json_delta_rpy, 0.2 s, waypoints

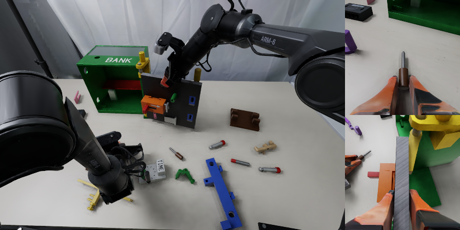R 422 10 205, 19 57 -80, 95 -30 2, 20. L 307 189 14, 81 35 -47, 40 -92 0, 13. Camera -14 -12 481, 72 0 -70, 0 -100 0

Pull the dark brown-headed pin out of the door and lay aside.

{"right": {"position": {"x": -5.9, "y": -2.4, "z": -14.3}, "rotation": {"roll": -1.4, "pitch": 2.3, "yaw": 1.3}, "grip": 0.36}, "left": {"grip": 0.00}}
